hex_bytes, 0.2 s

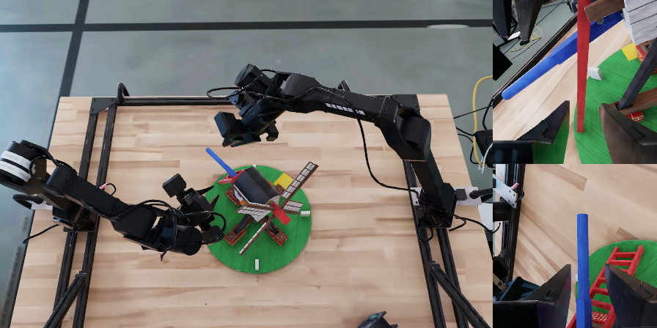R -45 861 447, -64 73 -23, 67 68 31, 24. L -90 905 330, 58 38 72, 58 43 -69, 22. Camera 1022, 0 91 41, 100 1 0

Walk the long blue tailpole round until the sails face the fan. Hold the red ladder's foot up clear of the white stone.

7B981D6D2800800800AFF8057FD80B800800800B99
